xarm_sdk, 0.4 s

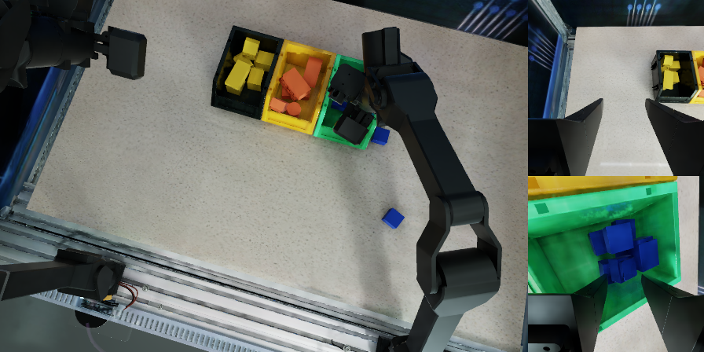R 503 -131 76, 42 -1 -91, 87 -29 40, 39. L 394 323 262, 56 -1 -83, -2 -100 0, 50. Camera 150 0 750, 19 5 -98, 26 -97 0
right.set_servo_cartesian([503.0, -130.8, 75.8, 156.3, -6.7, 74.4])
right.set_gripper_position(384)
left.set_servo_cartesian([394.0, 323.5, 261.6, -179.7, -34.2, -1.1])
left.set_gripper_position(489)

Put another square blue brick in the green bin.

right.set_servo_cartesian([468.4, -143.7, 136.3, 158.2, -8.6, 65.7])
right.set_gripper_position(445)
left.set_servo_cartesian([394.0, 323.4, 261.6, -179.7, -34.3, -1.2])
left.set_gripper_position(498)
